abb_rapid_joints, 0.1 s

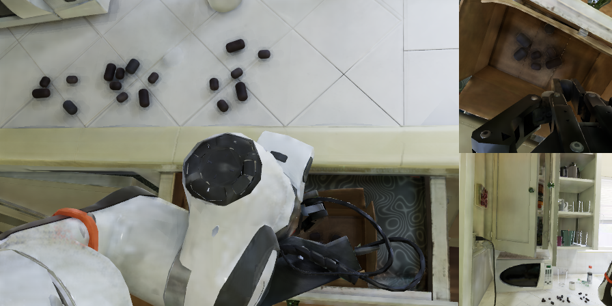R joints -14 13 -18 -150 15 164 -45, 346 -245 -72, -1 0 -100, 3 100 0, 16. Camera 174 -311 711, 38 11 -92, -35 -90 -26
MoveAbsJ [-13.6,13.2,-18.4,-150.4,15.3,163.6,-44.6], vmax, fine, tool0;
g_MoveTo 15.8;

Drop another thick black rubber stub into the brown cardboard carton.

MoveAbsJ [-12.5,11.4,-19.8,-150.8,13.2,162.1,-42.9], vmax, fine, tool0;
g_MoveTo 33.1;
